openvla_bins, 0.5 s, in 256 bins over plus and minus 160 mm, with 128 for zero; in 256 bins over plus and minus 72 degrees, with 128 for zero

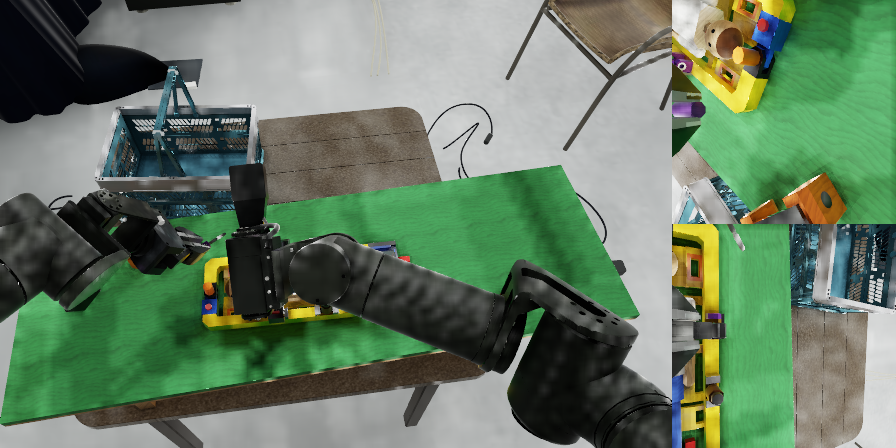R -99 48 800, 0 -5 100, 99 -12 -1, 16. L -220 36 818, 38 14 92, -61 -70 36, 12. Camera 937, 0 -55 -84

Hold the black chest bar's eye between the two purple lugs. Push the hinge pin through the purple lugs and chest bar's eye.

127 128 128 128 128 128 0 157 132 149 129 153 172 0
